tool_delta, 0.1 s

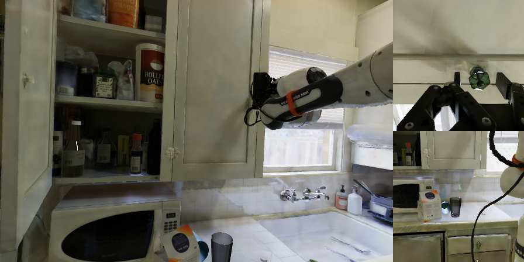R 268 -154 872, -19 0 98, 0 -100 0, 57. Camera 746, 0 1 100, 100 -4 0

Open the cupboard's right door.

R500500500
